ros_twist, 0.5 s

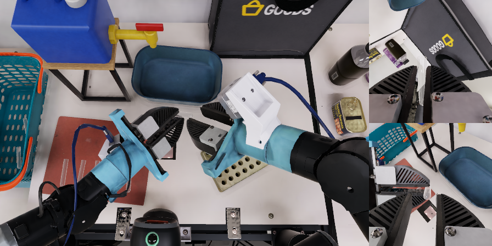R 247 -53 409, 42 67 -61, 72 -65 -23, 29. L 268 -3 354, 73 -65 -22, 62 47 63, 9. Camera 112 -23 849, 28 0 -96, 0 -100 0

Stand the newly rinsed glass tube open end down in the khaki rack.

right_twist: {linear: {x: 0.000, y: 0.000, z: 0.000}, angular: {x: 0.00, y: 0.00, z: 0.00}}
right_gripper: {position: 0.030}
left_twist: {linear: {x: 0.000, y: 0.000, z: 0.000}, angular: {x: 0.00, y: 0.00, z: 0.00}}
left_gripper: {position: 0.000}
